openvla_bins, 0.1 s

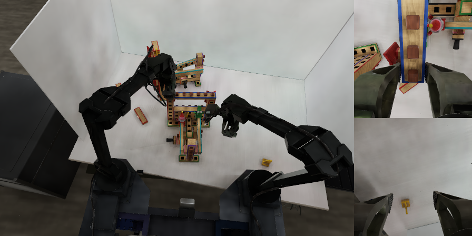R 247 48 911, 27 46 84, 42 -85 33, 61. L -28 -104 953, 8 50 86, -2 87 -50, 31. Camera 996, 1 -50 -87

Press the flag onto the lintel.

132 130 129 126 132 137 231 128 128 128 128 128 128 0
